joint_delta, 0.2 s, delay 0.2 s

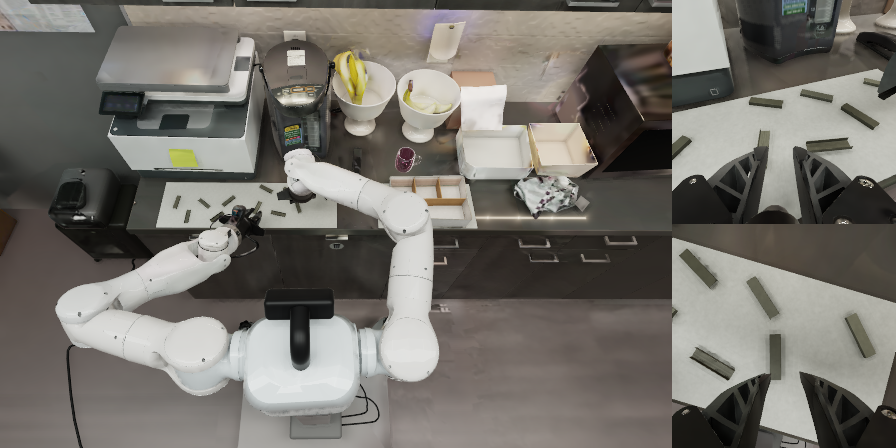R joints 9 -80 -18 -69 160 42 -58, 532 30 59, 25 7 -96, 28 -96 0, 22. L joints 21 -18 5 -119 -86 9 27, 494 178 51, 79 -32 -53, -37 -93 1, 20. Camera -158 -44 1167, 48 -3 -88, -3 -100 2

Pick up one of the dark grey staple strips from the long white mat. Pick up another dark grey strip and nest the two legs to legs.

R478467498554480513519499 L507497507531518485475501
